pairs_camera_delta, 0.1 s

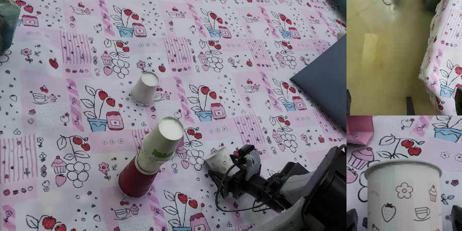R 140 142 1004, -70 -39 60, 72 -41 57, 89. L -332 141 435, -53 9 84, 79 -32 53, 98. Camera 846, 33 -52 -79

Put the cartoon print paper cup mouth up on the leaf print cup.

R: position x=+3 y=-8 z=-2 rotation rx=-0.3 ry=+1.9 rz=-2.3 grip=+1 | L: position x=+0 y=+0 z=+0 rotation rx=+0.0 ry=+0.0 rz=+0.1
